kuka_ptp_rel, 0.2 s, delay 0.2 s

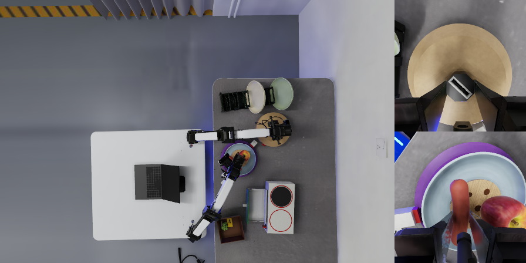R joints 62 138 130 -73 4 -72, 261 136 74, 13 11 -98, 73 66 17, 23. L joints 4 130 123 -67 -3 -12, 503 333 98, 23 7 -97, 27 -96 0, 40. Camera 63 333 2005, -1 0 -100, 100 -2 -1

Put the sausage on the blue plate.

R: PTP_REL {A1 -0.05, A2 0.64, A3 0.39, A4 -0.07, A5 0.01, A6 0.08}
R: GRIP(0.0)
L: GRIP(0.0)
